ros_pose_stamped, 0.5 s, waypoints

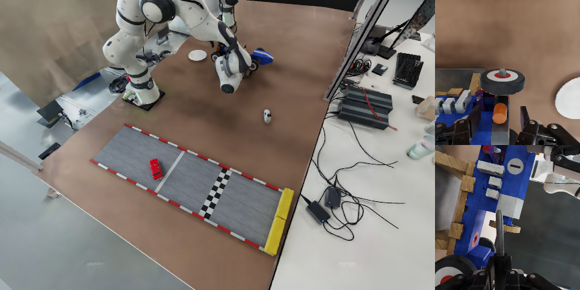R 442 -76 172, -16 98 -8, -28 3 96, 18. L 237 -61 172, -2 25 -97, -100 -9 0, 55. Camera 846 -1128 869, -28 48 -83, 87 49 -2
right_pose: {position: {x: 0.4417, y: -0.0764, z: 0.1722}, orientation: {x: -0.159, y: 0.716, z: 0.679, w: 0.036}}
right_gripper: {position: 0.0182}
left_pose: {position: {x: 0.2372, y: -0.0614, z: 0.1723}, orientation: {x: -0.731, y: 0.670, z: 0.094, w: 0.086}}
left_gripper: {position: 0.0551}

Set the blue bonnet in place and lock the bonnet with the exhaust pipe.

right_pose: {position: {x: 0.4249, y: -0.0406, z: 0.1412}, orientation: {x: -0.028, y: 0.705, z: 0.708, w: -0.031}}
right_gripper: {position: 0.0000}
left_pose: {position: {x: 0.2372, y: -0.0615, z: 0.1722}, orientation: {x: -0.731, y: 0.670, z: 0.094, w: 0.086}}
left_gripper: {position: 0.0556}
